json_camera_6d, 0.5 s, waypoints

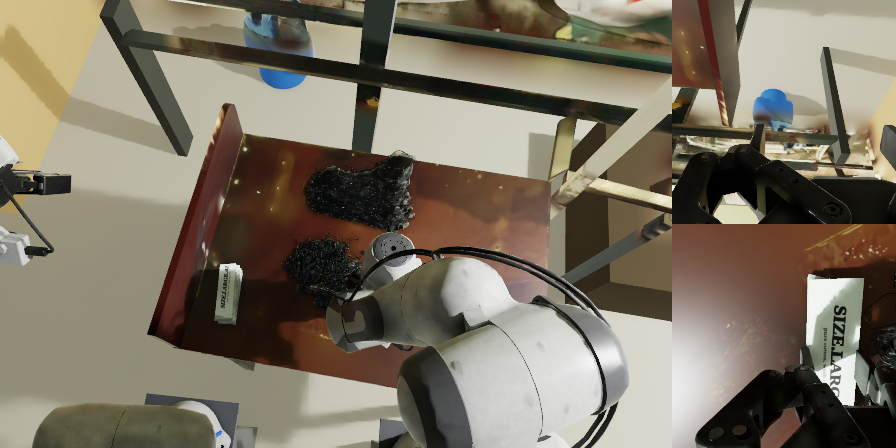R 80 190 1157, -5 43 90, -81 -54 22, 36. L -471 -73 812, 4 -13 99, -100 -10 3, 88. Camera 1163, 2 -36 -93
{"right": {"position": [0.080, 0.190, 1.157], "rotation": [-0.584, 0.720, -0.376, -0.810, -0.544, 0.218], "gripper": 0.036}, "left": {"position": [-0.471, -0.073, 0.812], "rotation": [-0.091, 0.987, 0.132, -0.995, -0.095, 0.029], "gripper": 0.088}}

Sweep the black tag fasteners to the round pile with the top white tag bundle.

{"right": {"position": [0.063, 0.175, 1.129], "rotation": [-0.575, 0.714, -0.399, -0.817, -0.532, 0.224], "gripper": 0.000}, "left": {"position": [-0.471, -0.073, 0.812], "rotation": [-0.091, 0.987, 0.132, -0.995, -0.096, 0.029], "gripper": 0.088}}
